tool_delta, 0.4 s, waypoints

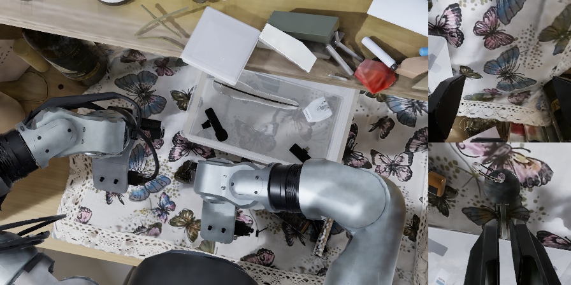R 31 790 53, 16 99 3, -97 15 20, 8. L -132 746 141, 3 97 25, -99 0 16, 81. Camera 832, 0 99 15, 100 0 0

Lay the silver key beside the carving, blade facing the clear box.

R500512521501502518492 L500500500500500500501
